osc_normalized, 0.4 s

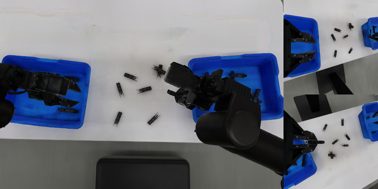R 404 -118 125, 9 26 -96, 93 -36 -1, 14. L 400 233 101, -7 -42 -90, -99 17 0, 31. Camera 300 8 851, 14 0 -99, 2 -100 0

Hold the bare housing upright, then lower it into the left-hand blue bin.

[0.071, 0.342, 0.005, -0.008, -0.013, 0.066, 1.00, 0.136, -0.265, 0.117, -0.279, 0.046, -0.051, 0.38]
